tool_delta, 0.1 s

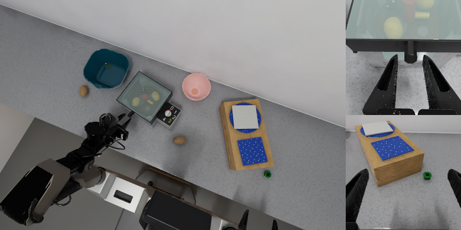R 318 702 -212, 34 11 93, 94 1 -35, 100. L -203 745 173, 49 48 73, 83 1 -56, 32. Camera 907, 0 97 24, 100 0 0

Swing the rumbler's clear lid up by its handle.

L494501520500497500501
